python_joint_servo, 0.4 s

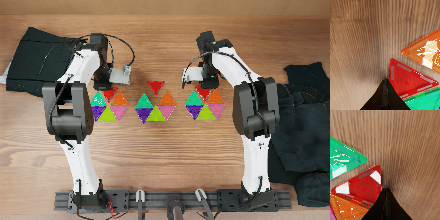R joints 15 134 104 -60 0 -76, 434 -137 13, 0 0 -100, 100 1 0, 4. L joints -1 130 97 -57 0 89, 431 247 13, 1 0 -100, -100 -1 -1, 3. Camera 26 28 899, 32 0 -95, -1 -100 0
right.servo_j([0.268, 2.343, 1.821, -1.043, -0.006, -1.330])
right.gripper.move(0.004)
left.servo_j([-0.018, 2.271, 1.698, -0.988, -0.004, 1.553])
left.gripper.move(0.003)

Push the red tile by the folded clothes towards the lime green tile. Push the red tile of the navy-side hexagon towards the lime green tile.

right.servo_j([0.282, 2.310, 1.843, -1.078, -0.001, -1.313])
left.servo_j([-0.019, 2.245, 1.727, -1.032, -0.004, 1.552])
